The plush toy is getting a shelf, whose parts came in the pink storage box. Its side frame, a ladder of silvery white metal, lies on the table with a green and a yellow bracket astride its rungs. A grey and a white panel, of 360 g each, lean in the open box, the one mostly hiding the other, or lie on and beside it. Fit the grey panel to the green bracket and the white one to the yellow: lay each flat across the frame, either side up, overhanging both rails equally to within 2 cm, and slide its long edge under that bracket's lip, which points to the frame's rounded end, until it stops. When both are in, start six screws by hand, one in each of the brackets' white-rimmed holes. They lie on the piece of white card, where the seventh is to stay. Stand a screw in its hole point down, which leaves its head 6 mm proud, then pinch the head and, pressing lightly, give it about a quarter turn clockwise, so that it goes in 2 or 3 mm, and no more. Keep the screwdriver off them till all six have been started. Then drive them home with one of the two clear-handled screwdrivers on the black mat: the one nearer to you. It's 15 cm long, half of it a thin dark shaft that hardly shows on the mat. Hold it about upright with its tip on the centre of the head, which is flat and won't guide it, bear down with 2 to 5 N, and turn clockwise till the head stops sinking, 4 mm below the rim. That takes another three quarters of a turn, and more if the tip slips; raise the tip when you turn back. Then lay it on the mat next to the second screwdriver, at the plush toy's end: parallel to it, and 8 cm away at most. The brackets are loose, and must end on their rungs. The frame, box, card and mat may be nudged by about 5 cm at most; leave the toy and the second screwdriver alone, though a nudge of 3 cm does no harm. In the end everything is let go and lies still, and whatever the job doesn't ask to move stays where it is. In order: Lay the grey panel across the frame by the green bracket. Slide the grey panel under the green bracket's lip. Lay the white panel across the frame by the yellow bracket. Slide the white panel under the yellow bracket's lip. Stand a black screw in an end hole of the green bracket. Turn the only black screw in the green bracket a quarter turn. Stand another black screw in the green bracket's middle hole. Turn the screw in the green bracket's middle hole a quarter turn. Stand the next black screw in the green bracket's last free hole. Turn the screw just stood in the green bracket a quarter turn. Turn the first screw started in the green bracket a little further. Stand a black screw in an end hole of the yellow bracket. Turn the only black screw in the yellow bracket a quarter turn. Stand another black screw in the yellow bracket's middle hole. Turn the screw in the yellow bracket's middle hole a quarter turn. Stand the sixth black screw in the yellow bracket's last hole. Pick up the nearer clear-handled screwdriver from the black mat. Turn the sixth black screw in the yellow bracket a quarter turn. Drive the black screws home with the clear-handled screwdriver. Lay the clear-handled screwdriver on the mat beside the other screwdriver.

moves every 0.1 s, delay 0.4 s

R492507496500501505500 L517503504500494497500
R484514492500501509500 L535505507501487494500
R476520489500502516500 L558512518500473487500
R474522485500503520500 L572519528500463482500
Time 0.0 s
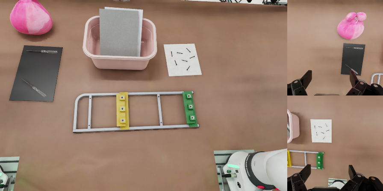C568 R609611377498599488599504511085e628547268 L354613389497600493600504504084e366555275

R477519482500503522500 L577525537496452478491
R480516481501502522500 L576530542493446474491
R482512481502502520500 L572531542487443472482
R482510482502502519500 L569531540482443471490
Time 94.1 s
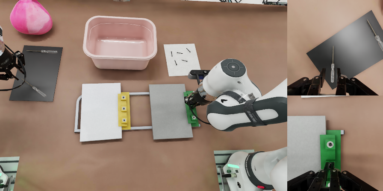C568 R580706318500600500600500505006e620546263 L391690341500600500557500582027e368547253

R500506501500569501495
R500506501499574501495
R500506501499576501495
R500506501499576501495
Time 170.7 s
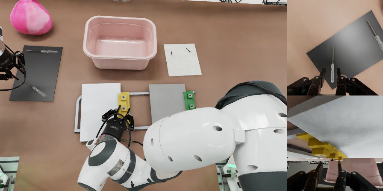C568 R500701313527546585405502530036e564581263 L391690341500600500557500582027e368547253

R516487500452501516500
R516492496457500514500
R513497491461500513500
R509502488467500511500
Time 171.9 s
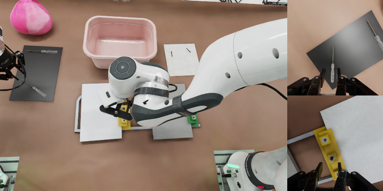C568 R500701316502600505404501529036e592564286 L391690341500600500557500582027e368547253

R497506494497501502500
R497504495498501502500
R497503496498501502500
R497502496
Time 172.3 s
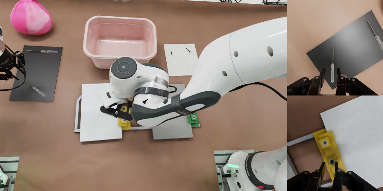C568 R500704315502600502404501528023e592565288 L391690341500600500557500582027e368547253

R498502497
R498501497
R498501497
R499501497
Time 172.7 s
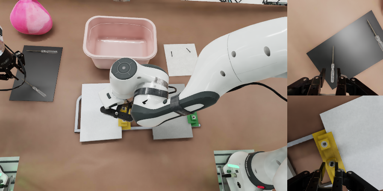C568 R500705314501600502404501528023e591566289 L391690341500600500557500582027e368547253

R500501497
R500500497
R500500498
hold
hold
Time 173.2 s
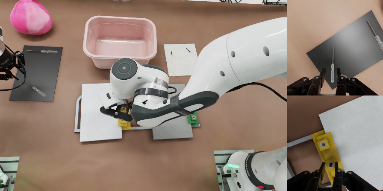C568 R500705314500600501404500529023e591566289 L391690341500600500557500582027e368547253

hold
hold
R500500500500500500478
R500500500500500500478
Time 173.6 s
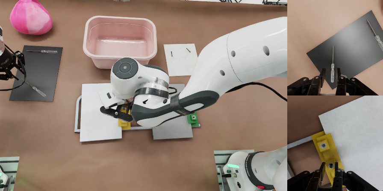C568 R500705313500600500404500529023e591566289 L391690341500600500557500582027e368547253

R500501500500500500478
R500503500500500500492
R500504500500514500495
R500505500500528500495
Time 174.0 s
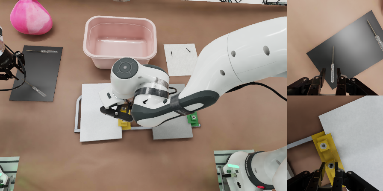C568 R500705313500600500404500529015e591566289 L391690341500600500557500582027e368547253

R500505500500549500495
R500506499501564499495
R500506499501573499495
R500506499501578499495
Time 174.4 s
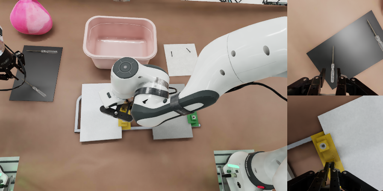C568 R500705313500600499406500535006e591566289 L391690341500600500557500582027e368547253

R500506500501579499495
R500506500501578499495
R500505500501569499495
R500505500501560499495
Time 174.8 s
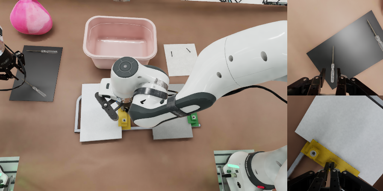C568 R500705313500600499445501584006e589565286 L391690341500600500557500582027e368547253

R500505500501541499495
R500505500501526499495
R500503500501514499495
R500501500502508499495
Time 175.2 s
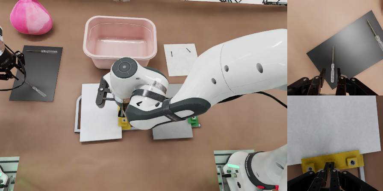C568 R500706313499600498526502597006e587565281 L391690341500600500557500582027e368547253

R500501500502505499520
R500500500502504499520
R500498500502504499520
R500497500502504499510
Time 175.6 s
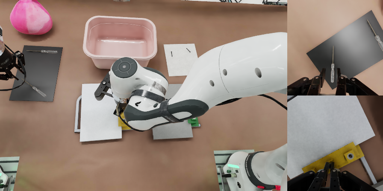C568 R500706313499600498543502590006e586565280 L391690341500600500557500582027e368547253

R500493500502503499500
R500490501502503499500
R501490501502503499500
R501490501502503499500
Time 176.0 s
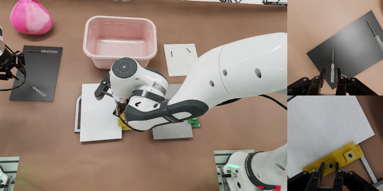C568 R500706313499600498544502590025e586565280 L391690341500600500557500582027e368547253

R501490501502503499500
R501490501502503499500
R501490501502503499500
R501490501501503499500
R502493500
R502496500
R502499501
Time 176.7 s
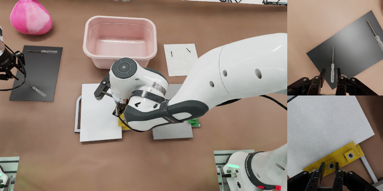C568 R499705313499600499545502589025e586564279 L391690341500600500557500582027e368547253

R502502500
R501503500
R500503500
R500503499
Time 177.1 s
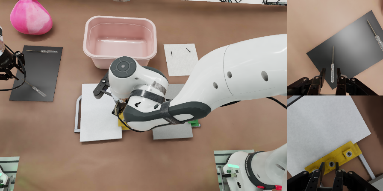C568 R499703313500600500547500588025e587563278 L391690341500600500557500582027e368547253

R500503499
R500502499
R499502500
R498502500
R498501500
R508488502
